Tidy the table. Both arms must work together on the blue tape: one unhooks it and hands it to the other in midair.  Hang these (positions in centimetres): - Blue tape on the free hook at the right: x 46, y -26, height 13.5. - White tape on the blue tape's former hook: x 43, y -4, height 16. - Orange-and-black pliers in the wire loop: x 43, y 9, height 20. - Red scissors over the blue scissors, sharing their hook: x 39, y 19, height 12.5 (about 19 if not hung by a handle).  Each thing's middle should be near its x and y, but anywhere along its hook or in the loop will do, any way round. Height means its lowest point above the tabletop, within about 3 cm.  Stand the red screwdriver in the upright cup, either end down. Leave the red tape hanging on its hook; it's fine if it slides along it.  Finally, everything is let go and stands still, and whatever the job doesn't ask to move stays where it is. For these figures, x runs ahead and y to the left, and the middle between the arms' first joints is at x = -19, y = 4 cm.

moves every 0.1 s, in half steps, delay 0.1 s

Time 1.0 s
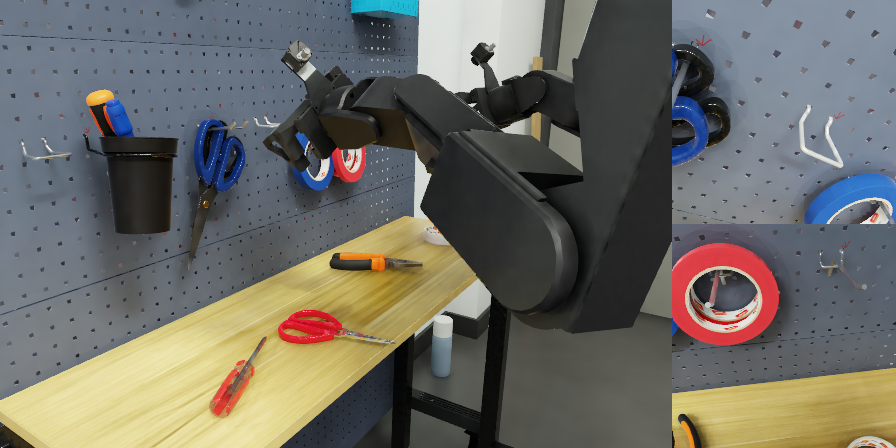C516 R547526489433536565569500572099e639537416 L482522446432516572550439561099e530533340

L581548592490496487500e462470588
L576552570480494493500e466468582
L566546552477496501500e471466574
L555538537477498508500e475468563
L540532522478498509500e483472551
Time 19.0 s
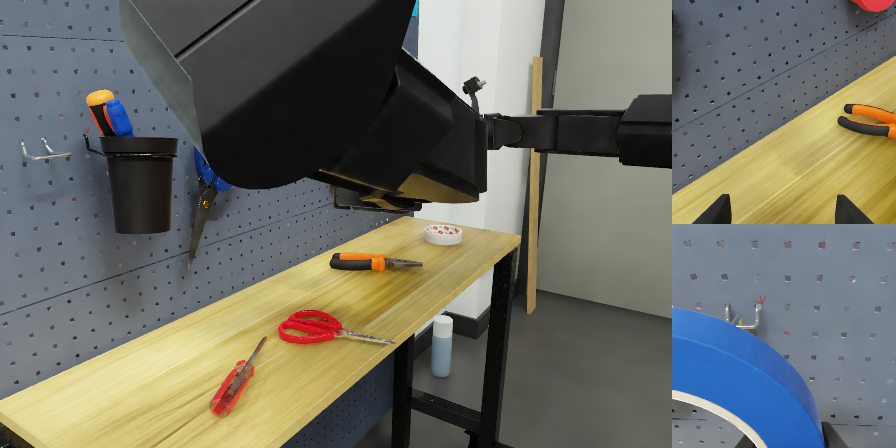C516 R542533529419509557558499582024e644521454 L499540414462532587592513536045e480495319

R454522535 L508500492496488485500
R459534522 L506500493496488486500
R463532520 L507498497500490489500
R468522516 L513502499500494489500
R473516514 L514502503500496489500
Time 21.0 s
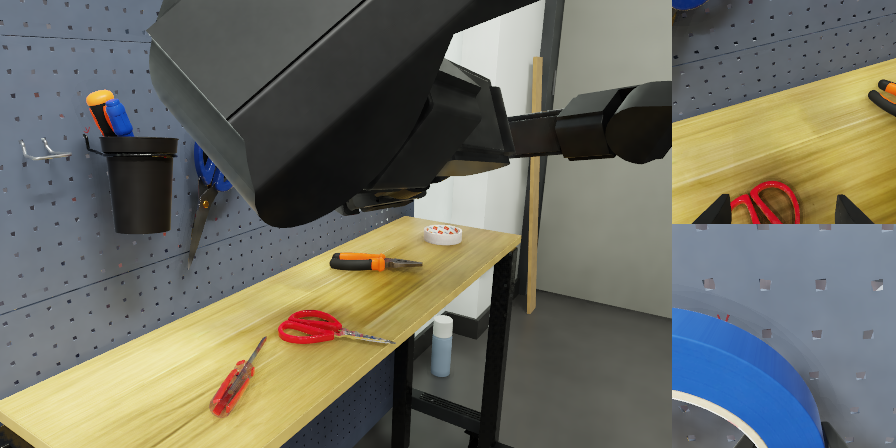C516 R529540539419508559559499581024e626517463 L497541409452546575584500554045e483499317

R501508497
R501508497
R499504498
R499506498
R499504498
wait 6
R502502499500500500522 L507512497496496495518
R502502499500500500522 L513524494492490491518
R504502498500500500519 L524538494486486482509
R508492499 L525546493482482479500
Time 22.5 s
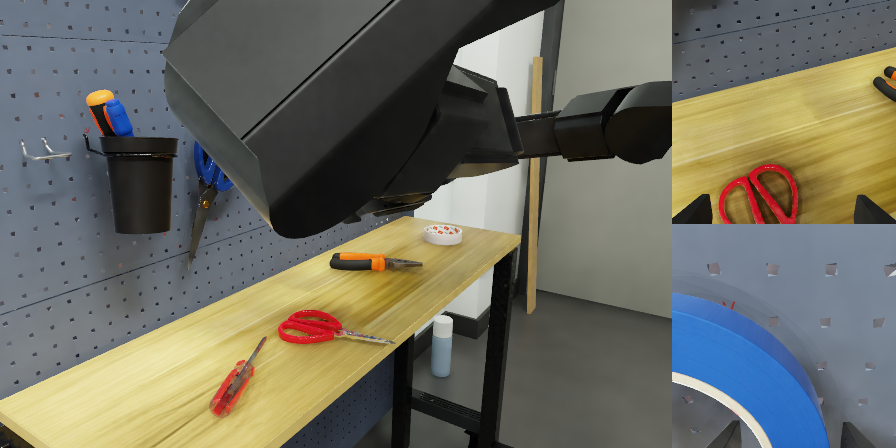C516 R529542538419510558559499581044e627518462 L500546407451555568580497560062e485502320

R532488482 L524544494483480481500
R556486467 L524546494482480479500
R550478479 L512530497491488489500
R544466501506502504500 L509532496489486489500
R539456509507502506500 L512546486482478484500
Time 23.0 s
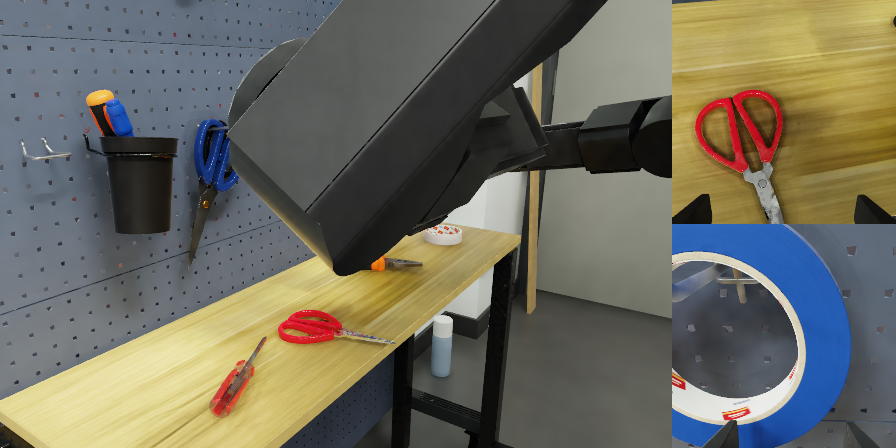C516 R535547530419513557558501582044e634522457 L506556405453571552569494572062e491510327

R530458509507502506500 L522552495482478479500
R524478511 L521554493480478478500
R515476515 L502552495480478483500
R512472519 L492550501481478482500e525522518
R512474519 L484532498488486492500e517514508
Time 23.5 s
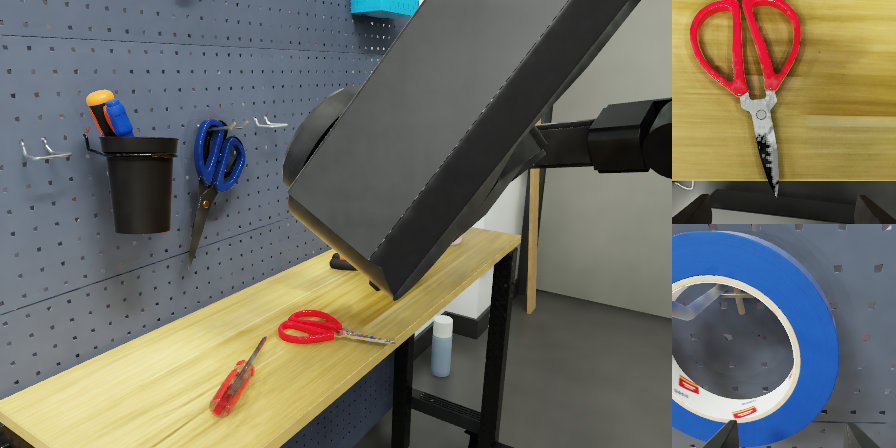C516 R537544529419510557558501582044e637522456 L512568405464588530554493584062e497516332

R511480515 L478528501489486496500
R506486508 L478532501487486490500
R502492504 L475528508490486491500
R502496504 L476520504491490495500
R502498504 L474514505492492497500
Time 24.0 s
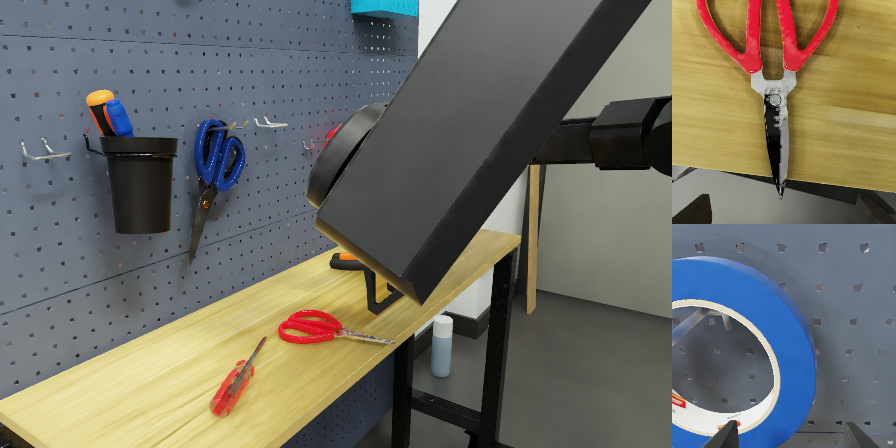C516 R539542531419509558558500581044e638521457 L511575404469593519545497589062e500518335

L475510508495492498500
L473508509495492498500
L479510507494492496500
L475510508495492498500
L479508507496494500500
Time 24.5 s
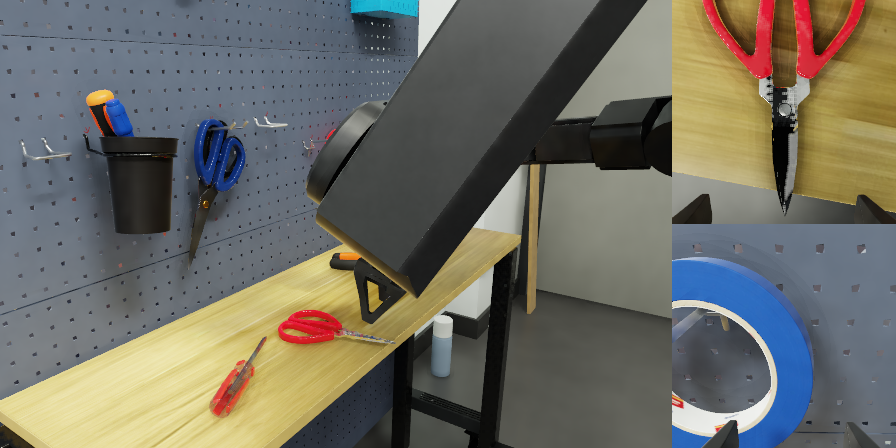C516 R539542531419509558558500581044e638521457 L509578405474596513540499592062e500518337

L480502504
L484498503
L486498504e502502499
L486498504e502502499
L488500503
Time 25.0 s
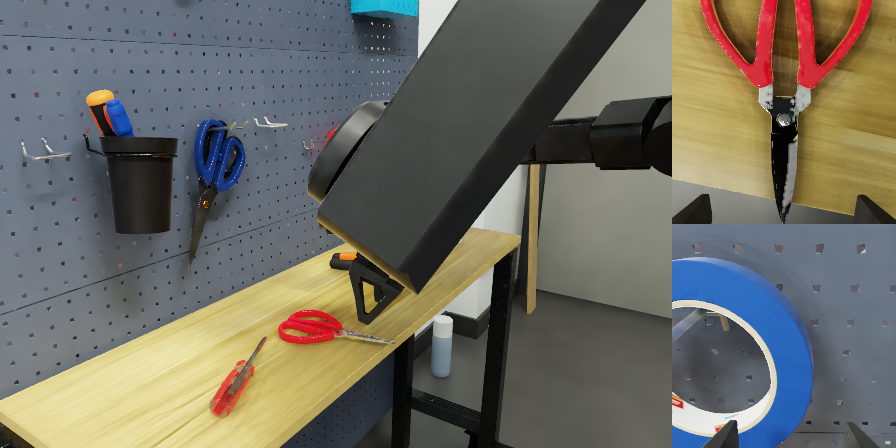C516 R539542531419509558558500581044e638521457 L507578406473595512539499592062e500518338

L493502499
hold
hold
hold
hold
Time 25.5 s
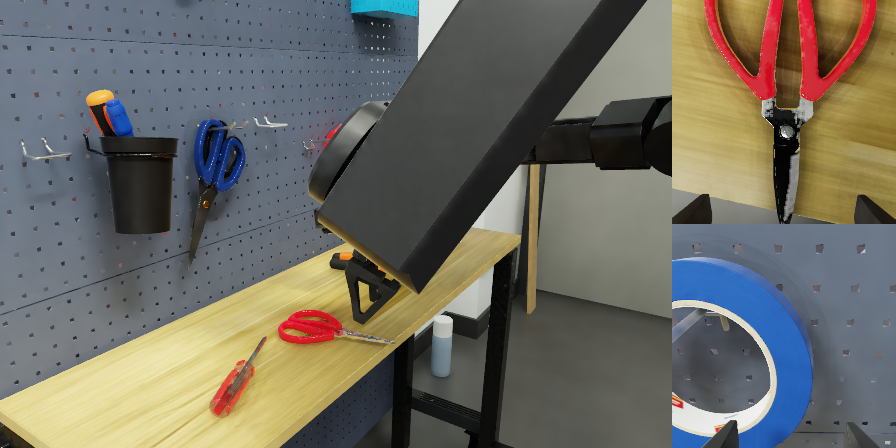C516 R539542531419509558558500581044e638521457 L506579406473596511539500592062e500518338

hold
hold
hold
L499516503498500496500
L495530504498502494500
L494534501497498493500
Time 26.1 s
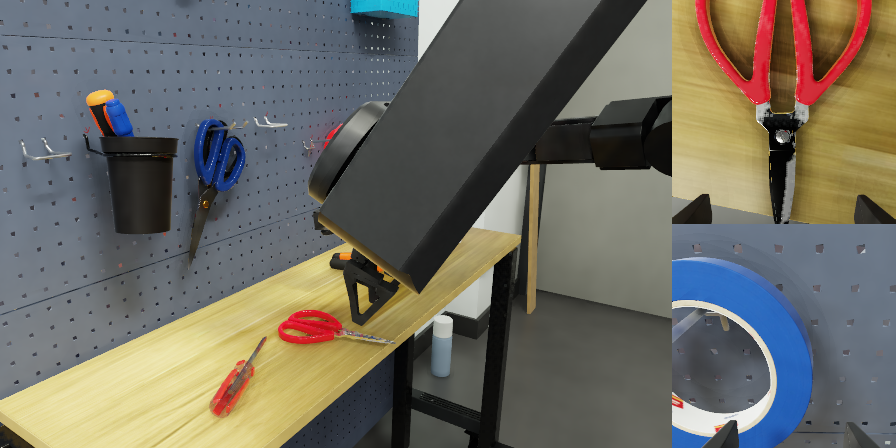C516 R539542531419509558558500581044e638521457 L505581407473596512540500591062e500518338

L498532496497498493500
L501528497497498493500
L503522497495498493500
L500518500496500495500
L500516504498500494500
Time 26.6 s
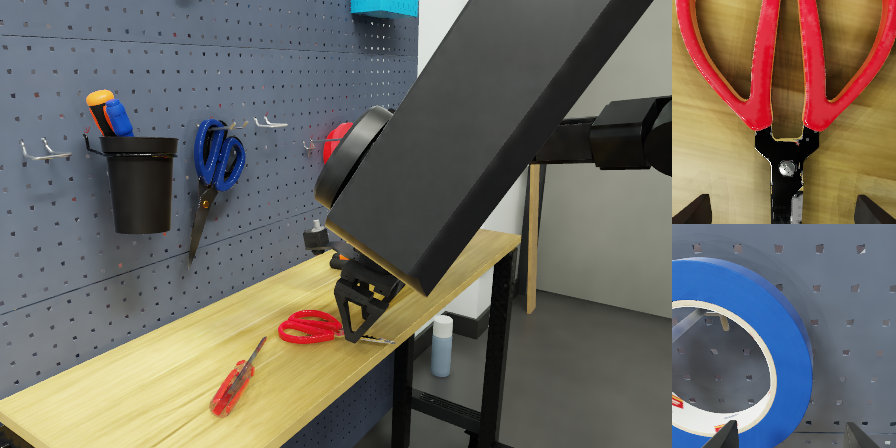C516 R539542531419509558558500581044e638521457 L504587407478597510540500592062e501519339

L499516503
L499514503498500496500
L501508502
Le507506497
Le507506497
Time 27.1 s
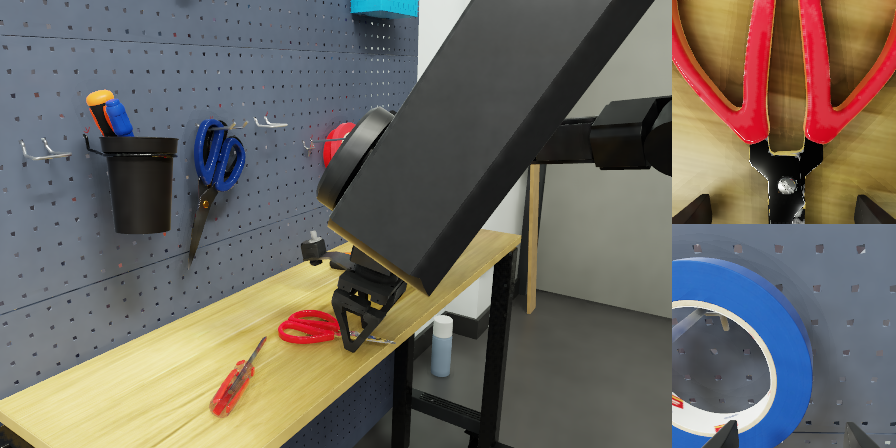C516 R539542531419509558558500581044e638521457 L503589407480598508541501591062e501519339

L505502502
L510504498
L510504498
L506502499
hold
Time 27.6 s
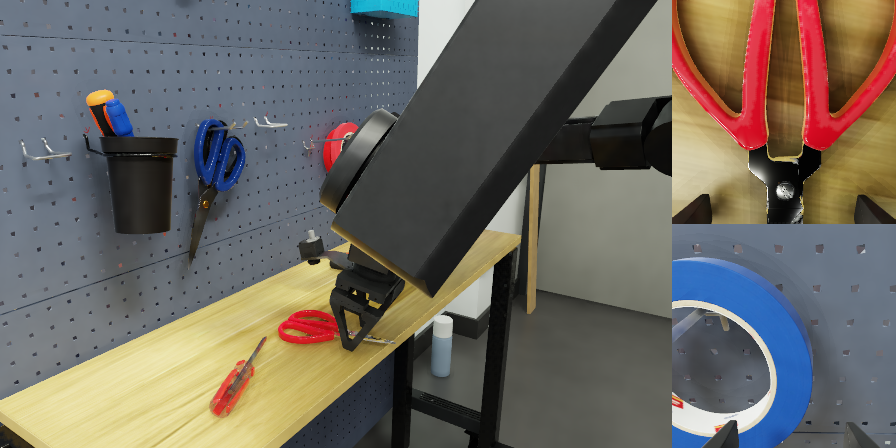C516 R539542531419509558558500581044e638521457 L504589408480598508541500591062e502519339

hold
hold
hold
L500500500500500500460
L500500500502500499460
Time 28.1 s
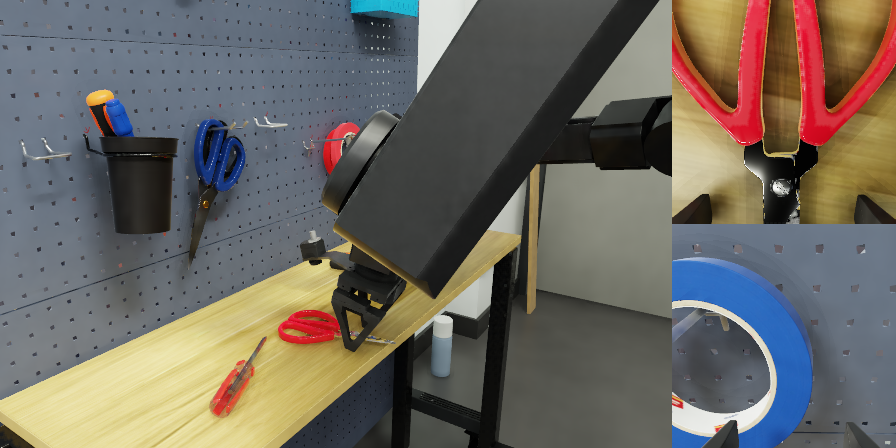C516 R539542531419509558558500581044e638521457 L504589408480598509540500591047e502520339

L498500501500500500460
L499500498500500500474
L498498501500500500485
L500498500500500500485
L498498501500500500485
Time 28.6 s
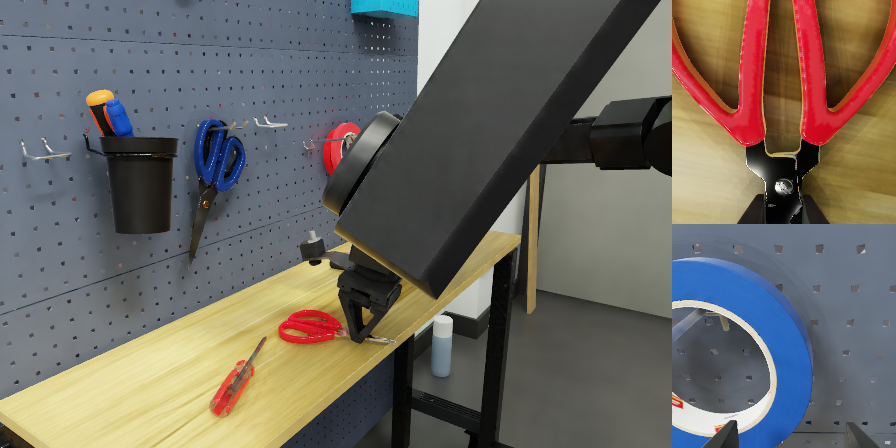C516 R539542531419509558558500581044e638521457 L504589408481598509540500592016e502520339

L502476499503500507490
L499452498508500518490
L501438508519502524490
L500440504524500525490
L489452496525496522490
L477456501527494523490
